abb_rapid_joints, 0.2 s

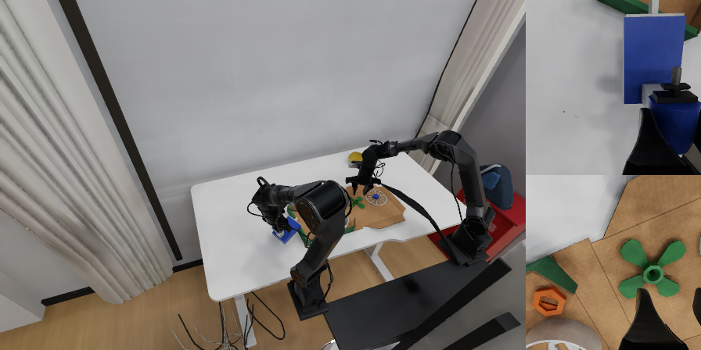R joints 26 124 -80 1 50 48, 348 -108 73, -1 0 -100, -34 -94 0, 38. L joints 21 81 -36 -24 47 99, 221 320 154, 13 -27 -95, -88 -48 2, 34. Camera -323 530 961, 70 -20 -69, -28 -96 -1
T_ROB_R: MoveAbsJ [25.9,123.9,-80.4,0.8,49.6,48.0], vmax, fine, tool0;
T_ROB_R: g_MoveTo 38.2;
T_ROB_L: MoveAbsJ [21.0,80.8,-35.5,-24.2,47.4,99.0], vmax, fine, tool0;
T_ROB_L: g_MoveTo 33.7;

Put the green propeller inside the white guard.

T_ROB_R: MoveAbsJ [26.4,128.4,-80.3,-0.2,45.7,49.1], vmax, fine, tool0;
T_ROB_R: g_MoveTo 38.5;
T_ROB_L: g_MoveTo 20.1;
